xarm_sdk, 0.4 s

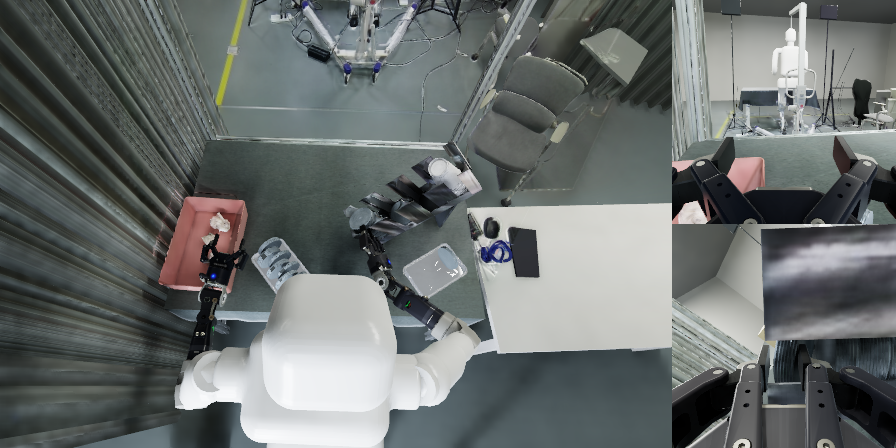R 477 -140 193, 95 31 -1, 18 -58 -79, 27. L 436 319 210, 97 -19 13, -19 -98 1, 89. Camera -15 -25 1223, 44 -1 -90, 1 -100 2
right.set_servo_cartesian([477.3, -139.8, 193.4, -90.5, -37.7, -71.6])
right.set_gripper_position(259)
left.set_servo_cartesian([435.5, 318.6, 209.8, 3.0, -82.5, 166.1])
left.set_gripper_position(850)

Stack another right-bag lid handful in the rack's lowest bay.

right.set_servo_cartesian([449.3, -149.5, 193.5, -90.5, -37.6, -71.5])
right.set_gripper_position(271)
left.set_gripper_position(844)
